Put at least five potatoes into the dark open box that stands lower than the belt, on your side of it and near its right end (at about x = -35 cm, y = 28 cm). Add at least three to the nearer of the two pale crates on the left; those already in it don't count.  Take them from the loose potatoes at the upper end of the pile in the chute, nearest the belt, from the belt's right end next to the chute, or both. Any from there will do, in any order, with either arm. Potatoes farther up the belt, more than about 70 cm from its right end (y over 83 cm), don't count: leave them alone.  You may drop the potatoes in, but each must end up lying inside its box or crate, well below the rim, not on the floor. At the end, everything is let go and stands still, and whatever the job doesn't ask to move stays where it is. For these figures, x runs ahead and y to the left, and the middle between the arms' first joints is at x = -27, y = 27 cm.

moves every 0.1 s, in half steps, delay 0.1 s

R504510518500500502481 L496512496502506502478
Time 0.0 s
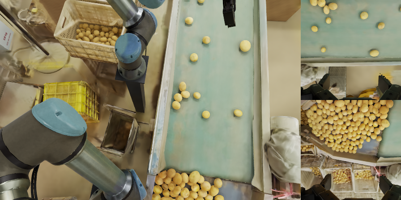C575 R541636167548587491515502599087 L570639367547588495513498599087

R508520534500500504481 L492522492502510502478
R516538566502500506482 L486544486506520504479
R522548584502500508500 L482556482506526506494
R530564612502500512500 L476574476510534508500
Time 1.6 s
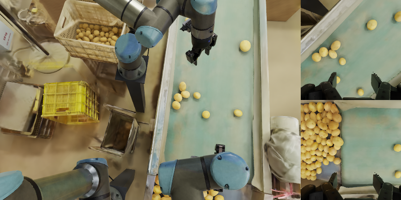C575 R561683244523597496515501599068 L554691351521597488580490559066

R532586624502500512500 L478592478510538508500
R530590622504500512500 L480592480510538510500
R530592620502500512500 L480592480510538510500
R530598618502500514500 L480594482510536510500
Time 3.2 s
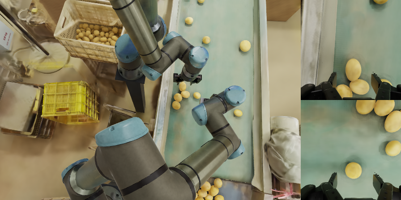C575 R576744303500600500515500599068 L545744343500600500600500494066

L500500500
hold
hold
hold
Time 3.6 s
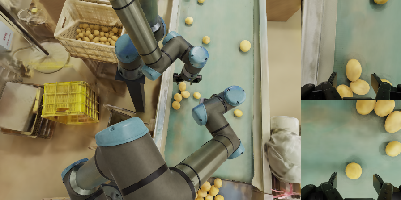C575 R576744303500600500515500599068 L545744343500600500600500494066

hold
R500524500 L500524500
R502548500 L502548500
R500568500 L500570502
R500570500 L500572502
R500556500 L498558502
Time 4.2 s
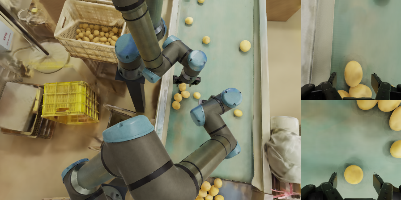C575 R576752303500600500515500599068 L546753343500600500600500494066

R500542500 L500542502
R500520500 L500520500
R500508500 L500508502
L498500500
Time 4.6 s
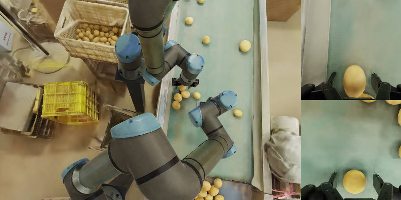C575 R576759303500600500515500599068 L546760343500600500600500494066

hold
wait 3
R500498500500500498460 L500500500500502500460
R500498500500500498460 L500498500500502500460
R500498500500500498460 L500498500500500502460
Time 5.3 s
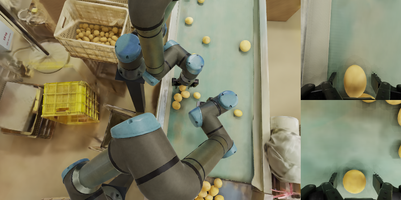C575 R576759303500600500515500599058 L545760343500600500600500494057

R500498500500500500460 L500498500500500500460
R500498500500500500460 L502500500500500500461
R502498500500500500460 L502500500500500500461
R502498500500500500460 L500500500500500502461
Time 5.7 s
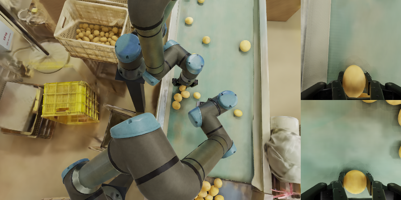C575 R576759303500600500515500599042 L546760343500600500600500494040

hold
hold
hold
hold
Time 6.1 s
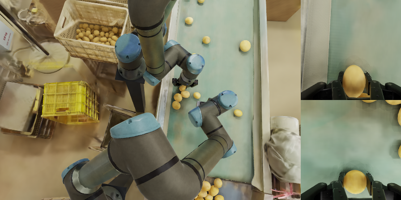C575 R576759303500600500515500599042 L545760343499600500600500494040

R500488500 L500484502
R498474500 L502468504
R494448498 L506440512
R488432498 L508422520
R470412496 L510402542
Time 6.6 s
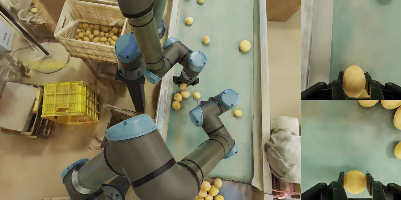C575 R576755303500600500515500599042 L546755344499600500600501494040

R456406496 L512394560
R428408492 L514406594
R408420490 L512422616
R386444486 L500460640
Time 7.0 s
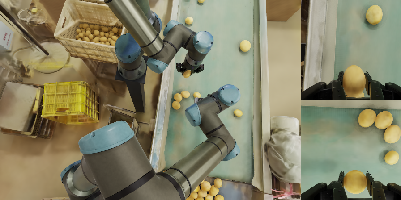C575 R566736302500600500515500599042 L548735357499600500600501494040

R380462484 L492482646
R372482482 L474506650
R372490482 L464512646
R372496482 L448520640
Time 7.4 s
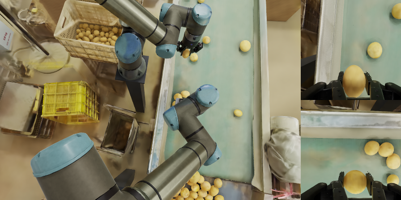C575 R544729299500600500515500599042 L546732384500600500600500494040

R372496480 L436524638
R370498482 L418526628
R370502482 L410526622
R372514482 L398530610
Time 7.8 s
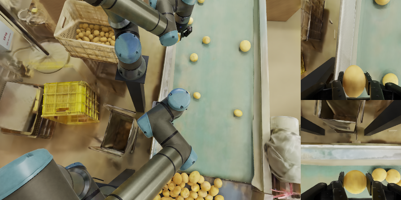C575 R520729295500600500515500599042 L534736409500600500600500494040

R374522480 L392532602
R380540482 L382538588
R384552482 L378542582
R392572484 L372548572
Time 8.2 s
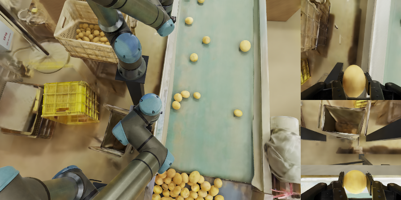C575 R498733292500600500515500599042 L514741427500600500600500494040

R398582486 L370550566
R410596490 L368554558
R416602490 L368556556
R426610492 L366556554
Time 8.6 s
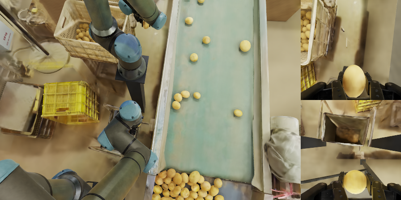C575 R480749290500600500515500599042 L490751439500600500600500494040

R430612492 L368556554
R436616494 L368556554
R436616494 L370558554
R438618494 L370556556
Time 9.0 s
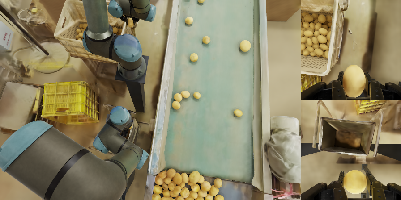C575 R469766289500600500515499599042 L469760448500600500600500494040

R440620494 L370558554
R442620494 L370560554
R444620496 L370562552
R446620494 L372566552
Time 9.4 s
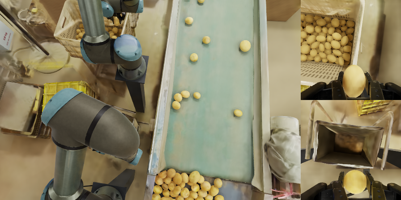C575 R457791288500600500515500599042 L442772460500600500600500494040

R448622494 L374570550
R458610494 L392574542
R464600496 L410572534
R480572496 L448562520
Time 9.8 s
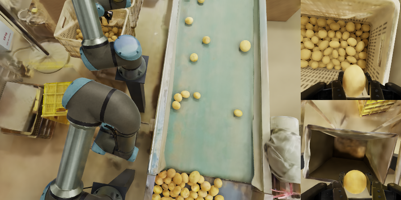C575 R449810288500600500515500599042 L422782468500600500600500494040

R486554496 L470552510
R496526498 L492528500
R496512498 L494512500
hold
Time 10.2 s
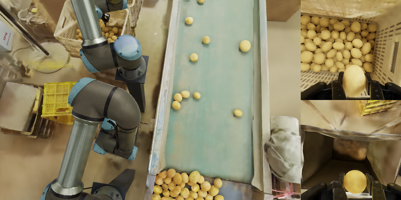C575 R447820288500600500515500599042 L415792471500600500600500494040

hold
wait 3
R500496498500500500523 L500496498500500500530
R500490498500500500523 L502490498500500500530
R506466500500500500523 L514468494500500500530
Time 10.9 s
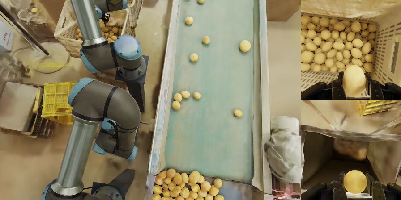C575 R446820288500600500515500599042 L415792471500600500600500494040

R510446502500500500516 L524450492500500500523
R522416504 L556434482500494500511
R532400504500502500500 L580432474500490500500
R546378506500504500500 L610432462500482500500
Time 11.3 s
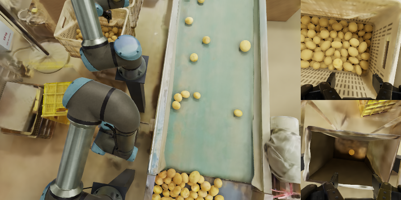C575 R448809287500600500515500599065 L421783469500600500600500496069

R552370504500506500500 L622432460500478500500
R558364506500506500500 L634436456500470500500
R560366504502506500500 L634440456502468500500
R566368506502508498500 L636444452502466500500
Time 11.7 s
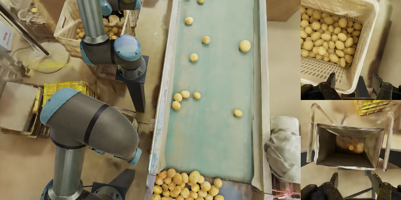C575 R456789288500600499518501598065 L441772463499600500600501508069

R570370504500508498500 L636446452502468498500
R578372506500508500500 L638446452500466498500
R582376508500506500500 L638450452500466498500
R590384510502506500500 L638450452500466500500
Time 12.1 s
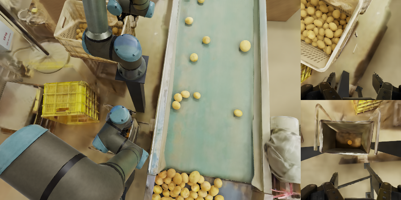C575 R471762288500600499523501597065 L469761453500600500595500532069

R598388510500506498500 L638452450500468500500
R612402510500508500500 L638452448500468500500
R620412512500508500500 L636454446500468500500
R632436514502508500500 L636458440500466500500
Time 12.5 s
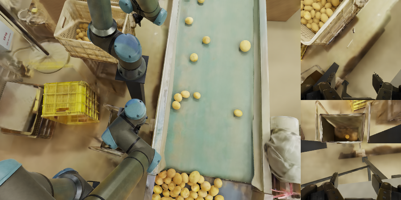C575 R486744290500600499526501597065 L491753445500600500587500549069

R638450516502508498500 L634462436500466500500
R644474516500508500500 L630466426500466500500
R646486516498506500500 L628468420500468500500
R646496514500506500500 L620476406500468498500
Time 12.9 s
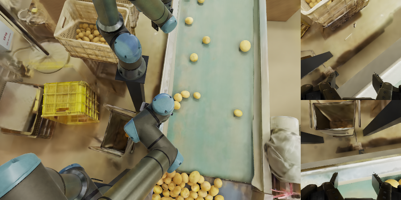C575 R511734293500600500531500595065 L516746433500600500574500567069

R646498516500506500500 L616480398500466498500
R646500514500508500500 L602486386500466500500
R646502516500508500500 L594488380498466500500
R646502514500508500500 L580490370500468500500
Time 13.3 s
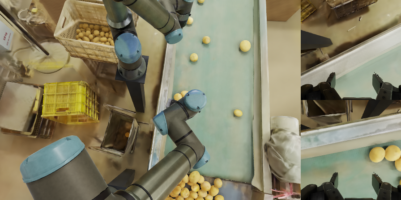C575 R541734296500600500536500593065 L539742412500600500556500583069

R646504516500506500500 L572490364500466500500
R646504514500506500500 L556490356500466500500
R646504514500508500500 L548492354500466500500
R646506514500508500500 L532492350500468498500
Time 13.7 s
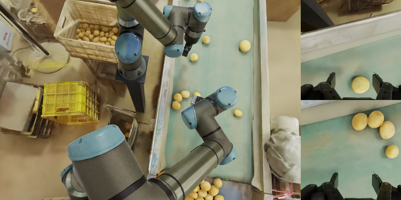C575 R568734299500600500540500592065 L552740387500600500537500593069

R644508516500508500500 L520494348500468500500
R644512514500506500500 L502496348500466500500
R646512514498508500500 L492500348500466500500
R638518514498506500500 L480506356500470500500
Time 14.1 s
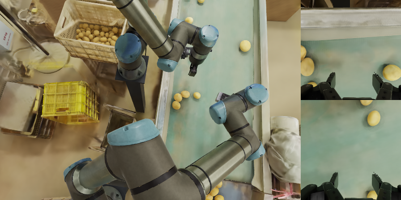C575 R595736302500600500544500590065 L555739359500600500517500599069

R628522512500506500500 L474510368500472500500
R600534508 L470522396500478500500
R578540506500504500500 L472532416500482500500
R542540502 L480536454500492500500
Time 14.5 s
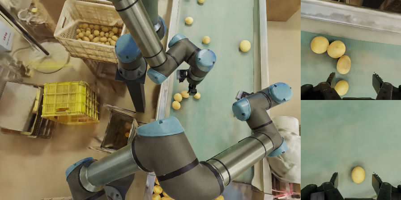C575 R615739305500600500547500588065 L551740338500600500501500600069

R522532500 L490532478
R506518498 L496518498
R504508498 L498508498
hold
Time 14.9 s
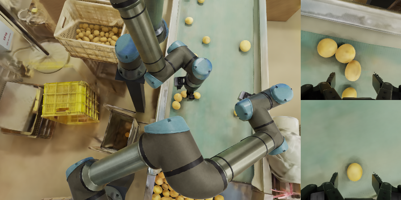C575 R620746305500600500548500588065 L549746332500600500497500600069

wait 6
R502522500 L498522500
R504544500 L500544500
R504564500 L500564502
R504568500 L500566502
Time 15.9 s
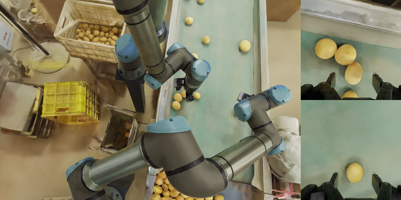C575 R621750305500600500548500588065 L549751332500600500497500600069

R502556500 L498554502
R500540500 L500540502
R500518500 L500518500
R500508500 L500508500
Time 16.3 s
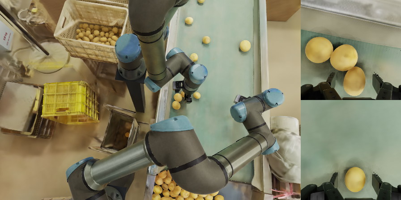C575 R621760305500600500548500588065 L549760332500600500497500600069

hold
hold
hold
R500498500500500502460 L500498500500500500460
R500498500500500502460 L500498500500500500460
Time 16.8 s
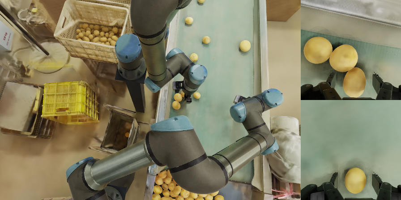C575 R621760305500600500548500588064 L549760332500600500497500600069

R500500500500500500460 L500498500500500500460
R500500502500500500460 L500500500500500500460
R498500500500500500461 L500500500500500500461
R498498500500500500461 L500500500500500500461
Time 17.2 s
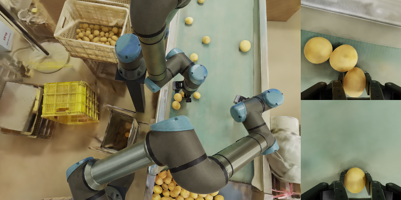C575 R621760305500600500548500588038 L549760332500600500497500600039

R498500500500500500461 L500500500500500500461
hold
R498484500 L502484502
R498470502 L502470504
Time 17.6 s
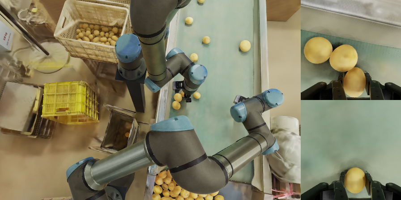C575 R621760305500600500548500588038 L549760332500600500497500600039

R492440502 L506440510
R484420502 L508424518
R464400498 L518402538
R448394496 L522394554
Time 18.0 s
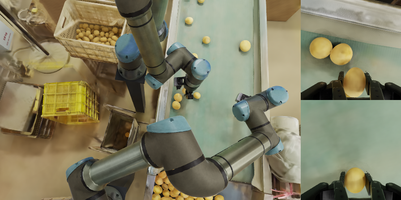C575 R619750305500600499548501588038 L549749335500600501497499600039

R418398494 L526400586
R400408492 L526414608
R376434490 L522450634
R370452488 L516474640
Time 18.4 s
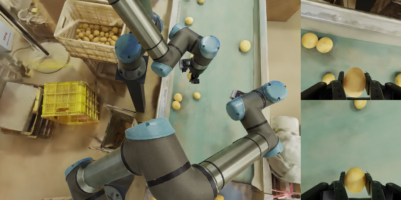C575 R606734304499600499548501588038 L553734348500600500497500600039

R362474486 L502498646
R362478486 L492502646
R360488486 L476510646
R360490486 L466514646
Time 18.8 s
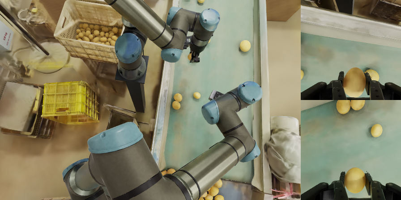C575 R578728301500600499548501588038 L554731378500600500497500600039

R360494486 L452516640
R360496486 L442518636
R360498486 L428520628
R360500486 L418522622
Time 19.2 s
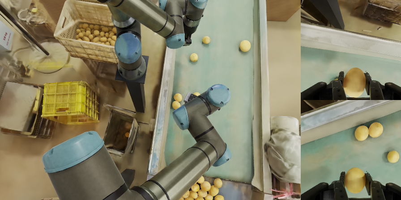C575 R552727298500600499548501588038 L545734404500600500497500600039

R360500486 L406524614
R360502486 L400526608
R360504484 L392530596
R360508484 L386534590
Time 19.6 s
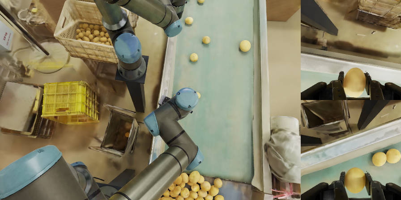C575 R526728295500600499548501588038 L528738425500600500497500600039

R362520484 L380538580
R364530486 L376542576
R372550488 L374546566
R378564488 L372548562
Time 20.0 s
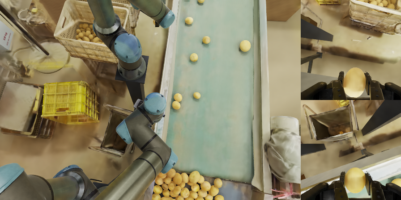C575 R500733292500600499548501588038 L506745440500600500497500600039

R390586488 L372550558
R398596490 L372550560
R408608492 L374552560
R414612492 L374552560
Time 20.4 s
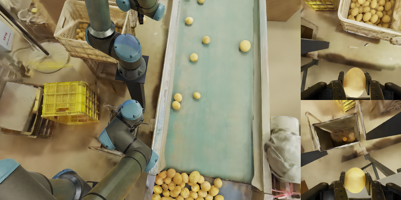C575 R482746290500600500548500588038 L486753449500600500497500600039

R422620492 L376554560
R426622492 L374556560
R430624494 L376558558
R430624494 L374558558
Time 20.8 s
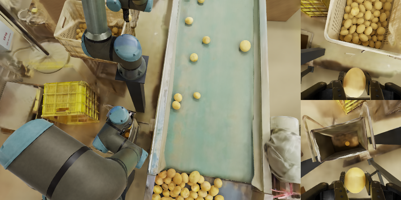C575 R466770289500600500548500588038 L460764462500600500497500600039

R434626496 L376560558
R438628496 L376560558
R442630496 L378566556
R442630496 L378568556
